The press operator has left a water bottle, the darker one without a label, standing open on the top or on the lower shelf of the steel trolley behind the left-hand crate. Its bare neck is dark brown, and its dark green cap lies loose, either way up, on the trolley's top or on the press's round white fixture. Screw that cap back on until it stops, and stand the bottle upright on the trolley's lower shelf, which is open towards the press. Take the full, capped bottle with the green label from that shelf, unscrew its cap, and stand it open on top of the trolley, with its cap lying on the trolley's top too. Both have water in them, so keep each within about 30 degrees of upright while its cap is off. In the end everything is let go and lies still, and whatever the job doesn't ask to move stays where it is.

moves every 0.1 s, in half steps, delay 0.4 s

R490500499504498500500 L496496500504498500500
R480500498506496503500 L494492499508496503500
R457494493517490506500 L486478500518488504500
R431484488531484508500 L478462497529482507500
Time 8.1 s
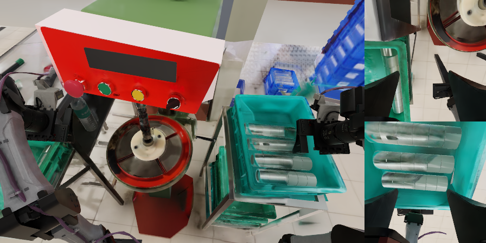C550 R606632327502589545600499498087 L401629332503587549600500495087

R396478478545474513500 L471438489543472511500
R370480471550468520500 L469422486553466510500
R353484465553462526500 L469414486561462509500
R349490463553460530500 L467416486564460507500
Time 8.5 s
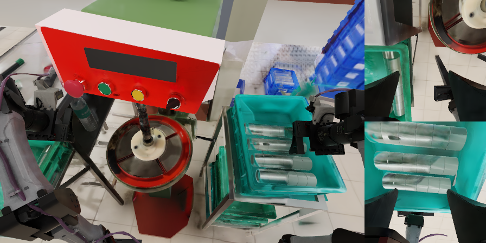C550 R603635327500588547600500500087 L399629333500586552600502497087

R350494459551460532500 L470420484562460503500
R354496455548460534500 L468422484562462501500
R364500456547462532500 L470430484558466501500
R374504459547466530500 L474438483553470498500
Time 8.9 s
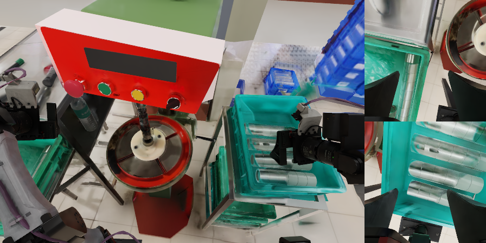C550 R582632325482568571598503522087 L390618334480565573598512517087

R382510460547468530500 L480450484545474497500
R388514459547470528500 L482456484539478496500
R406524461543476525500 L486468482527482495500
R421532465542478523500 L488476483521484496500
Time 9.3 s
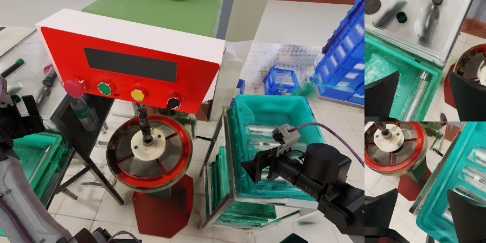C550 R554631318449536578585509552087 L382606333460535585591510539087

R447544474532486516500 L494480485512488497500
R462546478527488511500 L496484485508492499500
R475542487519492506500 L498482486508494501500
R483532490514494502500 L500482486506494503500
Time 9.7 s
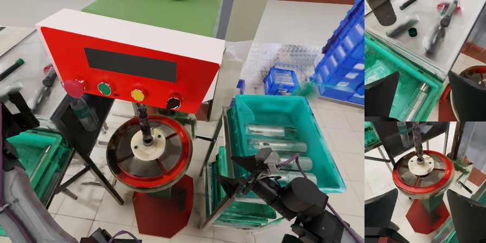C550 R532632311428499569569507572087 L379601333453520586588502548087

R491514493508496499500 L500484486506494503500
R495500493506496499500 L500482486506494503500
R497494494 L502482486506496503500
R499492494 L502482486506496503500
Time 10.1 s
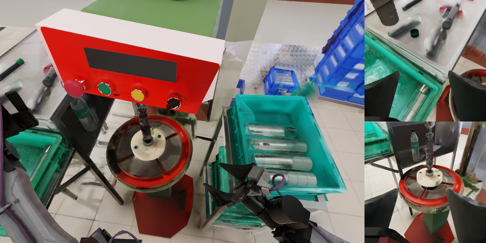C550 R526638307424482563563503577087 L379601333451519585587500550087

R499492494 L502482486506496503500
R499492494 L502482486506496503500
R499490494 L502482486506496503500
R499490494 L501484490506496503500
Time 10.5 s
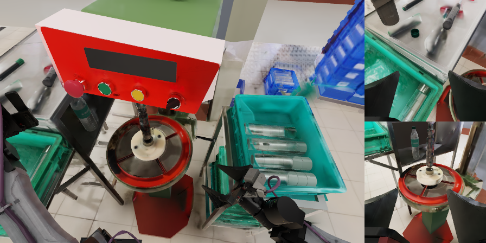C550 R525641307424482563563502577087 L378601333451519585586500550087

R499490494 L501488492
R499490494 L499490492
R499490494 L501490492
R499490494 L501488492
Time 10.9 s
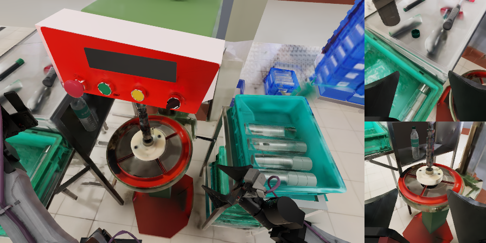C550 R525641307424482563563502577087 L379600332450518585586500551087

R499490494 L501488492
R499492494 L501488492
R499490494 L501488492
R498492496 L501488492
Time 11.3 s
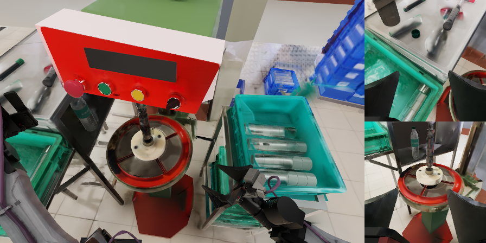C550 R525641307424482562563501577087 L379600332450518585586500551087

R498492496 L499490494
R498494496 L498494496
R498494496
R498494496
R498494496
R498494496
